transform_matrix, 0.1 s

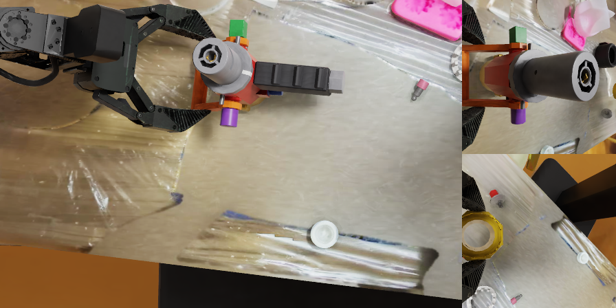R 229 -333 97, -30 39 -87, 81 59 -2, 60. L 309 34 29, -7 -69 -72, -100 10 0, 78. Camera 146 -210 901, 8 25 -96, 2 -97 -25
right matrix: -0.506 0.807 -0.303 0.229 0.706 0.590 0.392 -0.333 0.495 -0.015 -0.869 0.097; gripper: 0.060
left matrix: -0.070 -0.995 -0.067 0.309 -0.714 0.097 -0.694 0.034 0.697 0.000 -0.717 0.029; gripper: 0.078

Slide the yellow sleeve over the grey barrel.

right matrix: -0.389 0.894 -0.223 0.240 0.773 0.448 0.449 -0.293 0.501 0.003 -0.865 0.135; gripper: 0.020
left matrix: -0.069 -0.995 -0.066 0.309 -0.714 0.096 -0.694 0.034 0.697 -0.001 -0.717 0.030; gripper: 0.037
